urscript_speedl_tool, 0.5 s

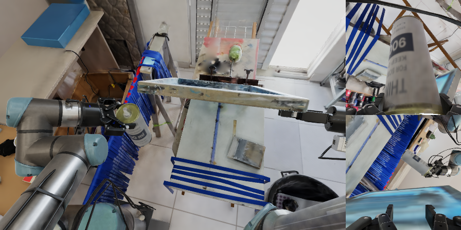R 278 517 310, -93 14 33, -31 -79 -53, 55. L -215 524 340, 70 65 31, -40 0 92, 84. Camera 775, -11 84 53, 99 13 0

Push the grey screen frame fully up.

speedl(in_tool([0.000, 0.000, 0.000, 0.00, 0.00, 0.00]), a=5) # right
rq_move(93) # right
speedl(in_tool([-0.103, -0.126, 0.248, 0.31, -0.01, 0.26]), a=5) # left
rq_move(128) # left
